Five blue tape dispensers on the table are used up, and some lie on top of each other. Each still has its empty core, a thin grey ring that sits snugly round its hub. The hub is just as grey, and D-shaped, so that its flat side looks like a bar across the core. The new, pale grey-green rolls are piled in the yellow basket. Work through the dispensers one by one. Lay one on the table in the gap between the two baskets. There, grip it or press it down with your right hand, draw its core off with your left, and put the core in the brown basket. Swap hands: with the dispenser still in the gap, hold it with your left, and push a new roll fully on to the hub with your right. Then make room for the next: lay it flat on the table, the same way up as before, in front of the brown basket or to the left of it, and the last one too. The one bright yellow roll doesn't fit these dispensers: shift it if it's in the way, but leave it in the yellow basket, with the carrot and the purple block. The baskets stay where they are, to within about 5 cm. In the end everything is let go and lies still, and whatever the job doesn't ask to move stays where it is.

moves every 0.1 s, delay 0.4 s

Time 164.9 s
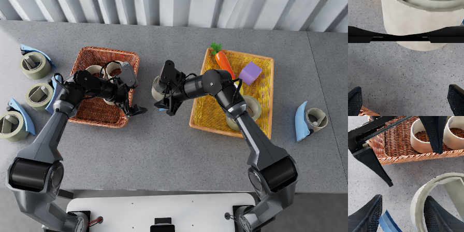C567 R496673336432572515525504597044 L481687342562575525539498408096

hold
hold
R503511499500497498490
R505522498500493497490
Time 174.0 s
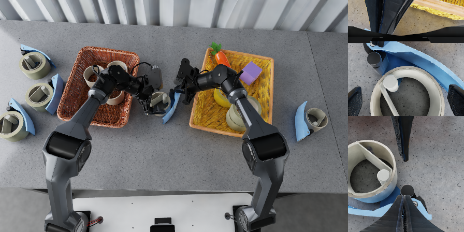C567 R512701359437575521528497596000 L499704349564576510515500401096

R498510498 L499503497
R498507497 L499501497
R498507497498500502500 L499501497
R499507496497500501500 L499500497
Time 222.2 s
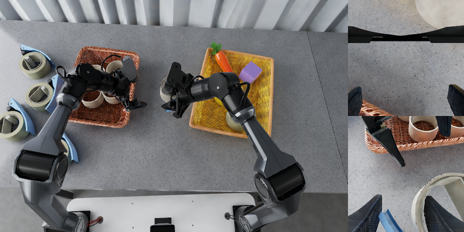C567 R502673334437576518527500596044 L480688348559576525538501408096

R481490496497498509490
R481490496497498509490
R482490496497499509490
R482490496497499509490
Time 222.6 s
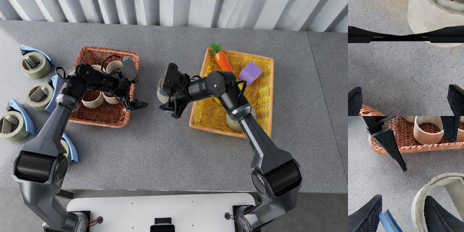C567 R500674334436575515522500597044 L481687346561575525538499408096

R484491496497499508490
R488492498498499507490
R492494499499500505490
R496496499
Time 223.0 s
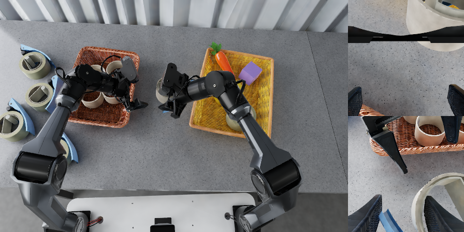C567 R499674333434574513522502598044 L481687347561575526539500408096

R498498500
hold
hold
hold
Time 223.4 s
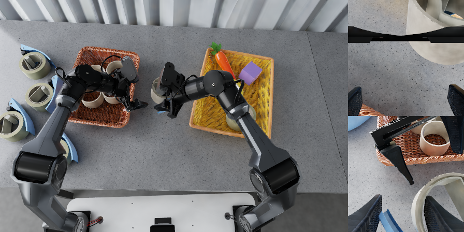C567 R496672333431571511521505598044 L481687347561575526539500408096

hold
R506509501500497499490
R511518502500495498490
R508530500500491496490
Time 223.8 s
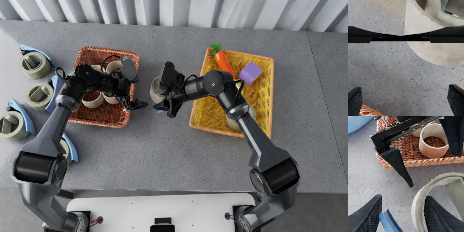C567 R495672333430570512521504598044 L481687347561575526539500408096

R505540499500488495490
R501546497499486494490
R500547496499485494490
R501546496499486493490
R502543495500486493490
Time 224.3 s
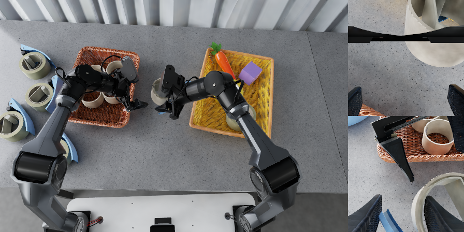C567 R497677333431572508514502599044 L481687347561575526539500408096

R503531494499490494490
R504527494499491494490
R504524493499492495490
R503524493499492495490
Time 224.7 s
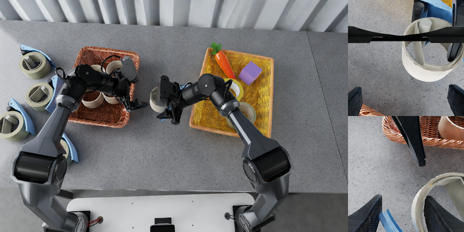C567 R497691332434576498499501600044 L481687347561575526539500408096

R504521493498494495490
R503518494498496496490
R504515495498498497490
R503514496499498498490
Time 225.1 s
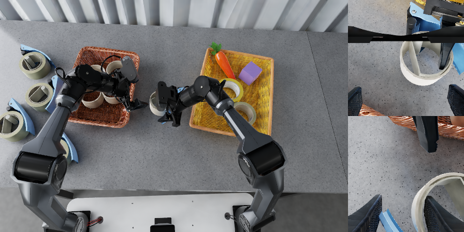C567 R497700332438578494491500600044 L481687347561575526539500408096

R503513497
R503511495498498498490
R503507494497498499490
R503505493497498499490
